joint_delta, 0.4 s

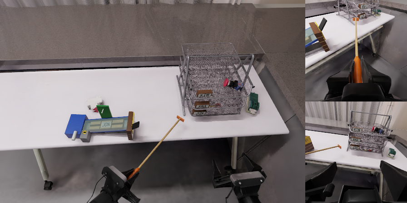R joints 5 -1 2 -4 14 -2, 185 -282 159, 97 7 -22, 10 -99 13, 100. L joints -83 83 -12 -52 -44 18, 168 50 96, 64 -58 -50, -66 -75 3, 15. Camera 7 -2 773, 57 -4 -82, -4 -100 1

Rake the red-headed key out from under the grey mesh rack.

L546700378705462400485
